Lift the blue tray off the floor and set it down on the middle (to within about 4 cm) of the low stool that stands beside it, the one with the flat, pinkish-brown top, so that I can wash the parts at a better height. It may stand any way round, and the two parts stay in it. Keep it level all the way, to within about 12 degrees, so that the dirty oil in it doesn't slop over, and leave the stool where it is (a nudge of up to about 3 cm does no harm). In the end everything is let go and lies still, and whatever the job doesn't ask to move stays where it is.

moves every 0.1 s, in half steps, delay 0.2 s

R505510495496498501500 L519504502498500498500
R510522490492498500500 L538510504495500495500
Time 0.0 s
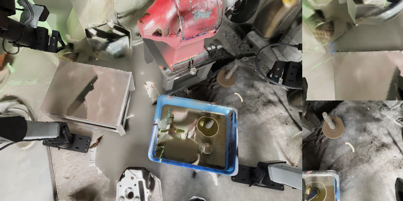C567 R606628323508588548598502480098 L412627355510587547598499481098

R514538480484494504493 L563516504490498494493
R521546475481494504493 L575522503488496492493
R520546471481492506500 L575522503488492491500
R515544468481490508500 L573524498488490492500
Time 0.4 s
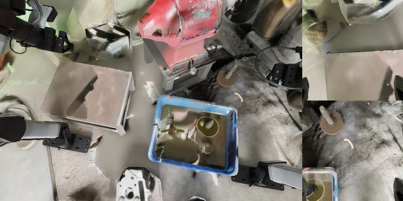C567 R607632322507590543598501481094 L420629356513589544597497478094

R512544462482490510500 L576524493488488494500
R509542461484490512500 L580524492488488494500
R505528470490490509500 L552516496493488495500
R503526469490490510492 L552516494495486495492
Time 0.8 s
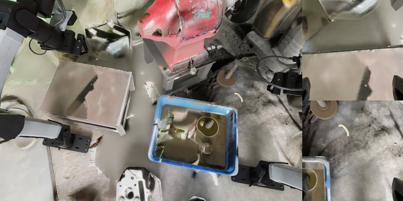C567 R611640317503595532599502483092 L434632354516591538597492477092

R504530464491492512492 L561518488495488497492
R505538460487492515500 L576522483493490497500
R501526469491494512500 L553520490495490497500
R497526470493492514500 L550518486498488498500
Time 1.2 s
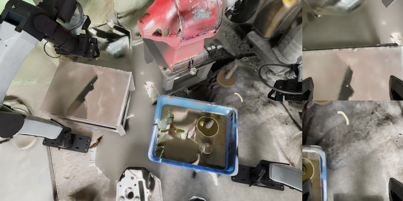C567 R613646313498597524599506486084 L445635351517593534597490478084

R496528466494492518500 L559518478498490498500
R497534460490494521500 L574522473496492499500
R493522471495494515500 L552520484496490499500
R489522472496494517493 L549520481498488498492
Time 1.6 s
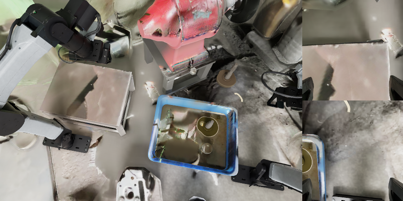C567 R614651308491598518599512488084 L455638347517593531597490479084

R489524468496494519493 L553520471500488498492
R489530461495496524500 L567524460500490498500
R489520470498496519500 L548520475498490500500
R485518473501496520500 L545522473500490500500
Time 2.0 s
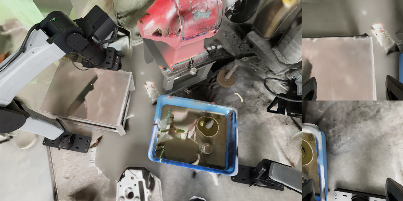C567 R613656304482598513597519488078 L464641342517594529597489480077

R483518471503496522500 L550522466502490500500
R480524468501496524500 L561524453502492500500
R482516475503496520500 L542520470500490500500
R481514478503498520492 L540522468502488500493
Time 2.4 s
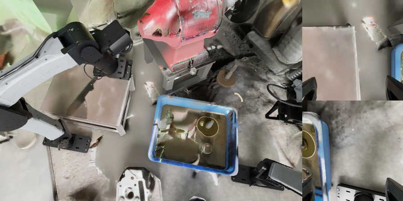C567 R613660299473596511595528488078 L473645335516594528597489480077

R479516478505500521492 L542524460503490497493
R475520473504500526500 L553528445503492497500
R479512480504500519500 L537524463502492500500
R478510485507500521500 L535524463502490500500
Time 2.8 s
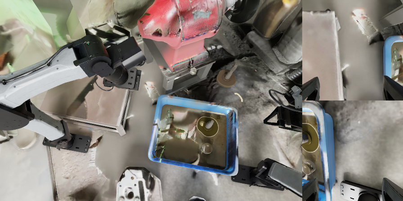C567 R611664295464593509592537488070 L481648327516594529598489481070

R476510483509502522500 L537526457504490499500
R473514480510502524500 L546532440503492497500
R476508487509502521500 L532526460503492497500
R475508489511502520493 L527528459503490497492
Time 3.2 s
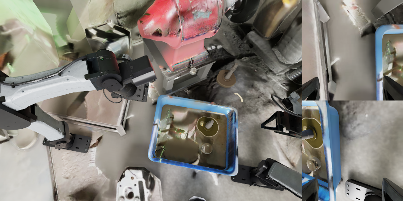C567 R609667292455589510588546487070 L487652318516594529598489481070

R473510490511504522493 L530530452505492497492
R471512488512506524500 L537538436505494497500
R476506495512504518500 L525530457504492499500
R477506497514506517500 L522532460505490497500
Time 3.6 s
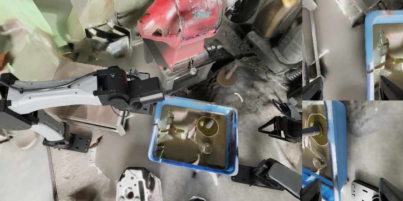C567 R605670289447584512583555487064 L493656309518594530597488481063

R475508498515508519500 L525538455507492494500
R471512498515510521500 L527548438507494494500
R478506503514506517500 L517538457506494499500
R477504505516508515500 L513540468503492497500
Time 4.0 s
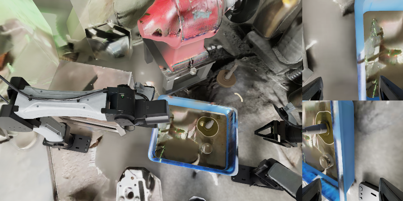C567 R602672287440578516577562486064 L497662300519593531597486481063

R477506505516508515500 L514540478505492495500
R476508503514508515500 L511546475505494497500
R481506506513508513500 L507544478506496499500
R483504508513508511500 L508536482504496499500
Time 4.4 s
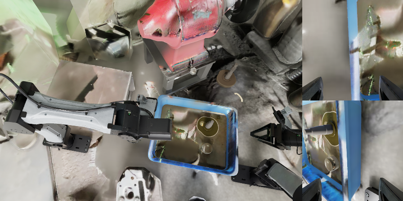C567 R598674286435573521572568486064 L500668293521592532597484482063

R487500507512506508500 L506524490
R487500507510506508500 L505520497
R487502507508506506500 L504520501
R487504507508506506500 L502524502
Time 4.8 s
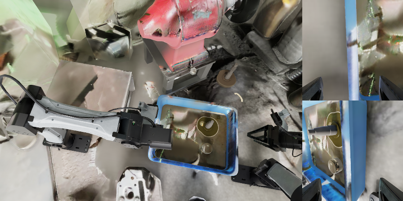C567 R596676286432569524569572487064 L500673291521592532597484483063

R485504507506506507500 L503526503
R483504506504506507500 L503524503
R482502504504504509500 L503524503504498499500
R484500504504504507500 L501518504
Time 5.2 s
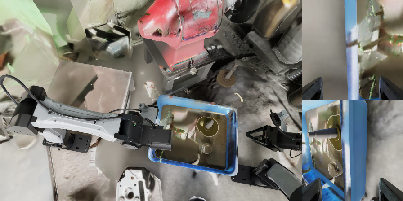C567 R595677287432568527568572488064 L501676291521592532597484483063

R489498505503502505500 L499512504
R491498504503502505500 L501506504
R493498504503502505500 L503506503
R493498504503502505500 L503506503
